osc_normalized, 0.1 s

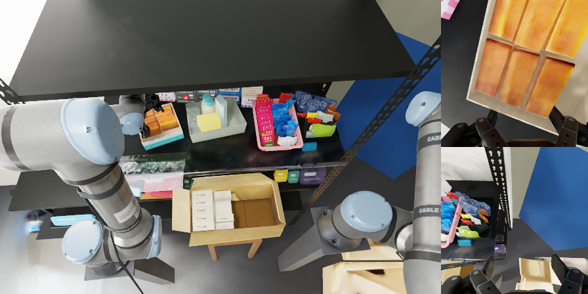R 263 -624 317, 49 -1 -87, 1 -100 2, 87. L 476 324 37, 8 21 -98, -81 -56 -18, 80. Camera -185 24 967, 50 -3 -86, -10 -100 -2

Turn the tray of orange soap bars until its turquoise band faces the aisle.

[0.000, 0.000, 0.000, 0.000, 0.000, 0.000, -0.99, 0.029, 0.010, 0.003, 0.003, 0.002, -0.092, -0.81]
